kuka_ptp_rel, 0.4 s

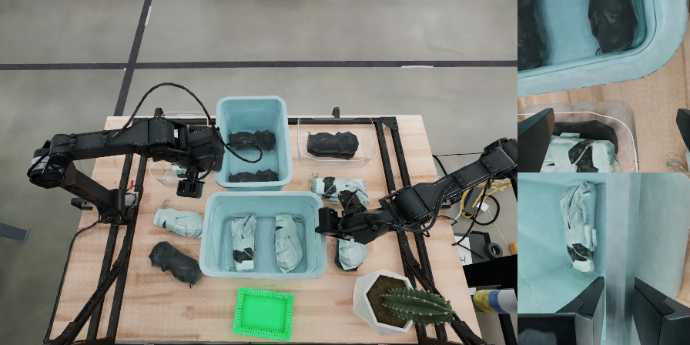R joints 25 70 51 -32 17 109, -88 -149 174, 3 68 -73, -2 -73 -68, 16. L joints 11 88 84 -74 -11 21, 88 169 206, 23 -18 -96, -96 14 -26, 80. Camera -260 7 934, 41 1 -91, 0 -100 -1

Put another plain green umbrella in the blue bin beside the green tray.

R: GRIP(0.0)
L: PTP_REL {A1 -1.85, A2 -3.54, A3 -4.98, A4 0.64, A5 0.84, A6 -0.75}
L: GRIP(80.1)
